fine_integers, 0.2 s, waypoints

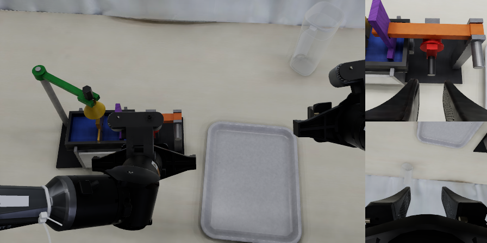R 302 -245 256, 66 13 -74, -19 98 0, 49. L 268 40 140, 64 6 -77, 10 -100 0, 24. Camera -15 -45 743, 50 4 -86, 8 -100 0
30195,-24528,25610,-2358,23986,907,4928,26797,4027,14000,-29177,-1417,-10585,2367

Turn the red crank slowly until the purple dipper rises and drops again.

done
